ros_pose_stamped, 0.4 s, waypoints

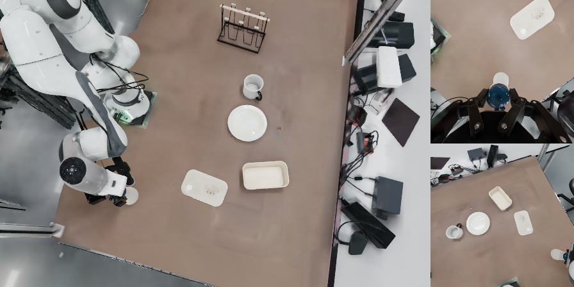R 125 -417 165, 1 0 -100, 75 -66 1, 52. Camera 521 -478 1229, -7 30 -95, 97 24 0
pose: {position: {x: 0.1250, y: -0.4172, z: 0.1654}, orientation: {x: 0.912, y: 0.410, z: 0.005, w: 0.004}}
gripper: {position: 0.0517}

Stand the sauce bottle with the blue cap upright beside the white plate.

pose: {position: {x: 0.2630, y: -0.3027, z: 0.1875}, orientation: {x: 0.916, y: 0.401, z: 0.004, w: 0.001}}
gripper: {position: 0.0112}
